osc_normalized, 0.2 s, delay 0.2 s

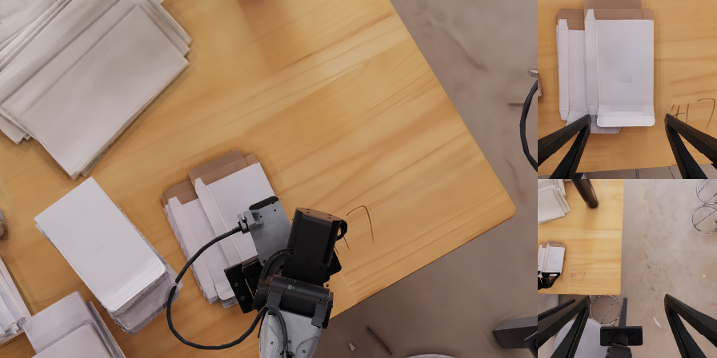R 270 -350 317, 48 1 -88, -1 -100 -2, 98. L 319 40 49, 38 -4 -93, -11 -99 0, 98. Camera 206 120 1264, 17 -11 -98, -52 -86 0

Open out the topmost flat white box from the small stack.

[0.000, 0.000, 0.000, 0.000, 0.000, 0.000, -1.00, 0.000, 0.000, 0.000, 0.000, 0.000, 0.000, -1.00]
